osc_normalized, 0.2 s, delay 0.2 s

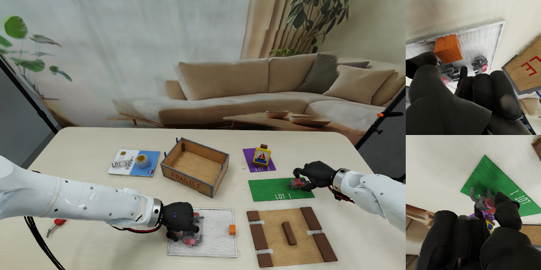R 485 -408 39, -3 41 -91, -100 -4 1, 42, tips -13 -127 196, -11 -177 194, -20 -127 109, -5 -129 101, 11 -125 93. L 311 58 13, -26 -15 -95, 49 -87 0, 46, tips -33 101 193, -30 160 188, -33 122 110, -15 126 104, -3 128 97. Camera 82 -11 704, 72 1 -70, 0 -100 -1

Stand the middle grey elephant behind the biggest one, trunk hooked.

[0.000, 0.000, 0.000, 0.000, 0.000, 0.000, 0.06, 0.000, 0.000, 0.000, -0.004, -0.006, 0.002, 0.000, 0.000, 0.000, 0.000, 0.000, 0.000, 0.000, 0.000, 0.000, -0.001, 0.001, 0.045, 0.000, 0.000, 0.000, 0.23, 0.000, 0.000, 0.000, 0.000, 0.000, 0.000, 0.000, 0.000, 0.000, 0.000, 0.000, 0.000, 0.000, 0.000, 0.000]
